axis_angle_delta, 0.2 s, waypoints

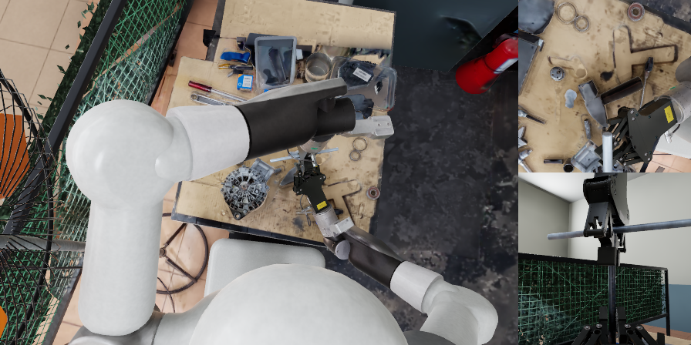R 387 -34 213, 69 54 48, 62 -79 1, 10. L 389 -28 279, -2 3 -100, -95 -32 1, 8. Camera 159 43 1103, 21 3 -98, 14 -99 0

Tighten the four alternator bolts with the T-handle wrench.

right position: 0.0 0.0 0.0; gripper: 2.3
left position: 0.1 0.1 0.1; rotation: 0.20 -0.96 0.21 0.3; gripper: 0.0
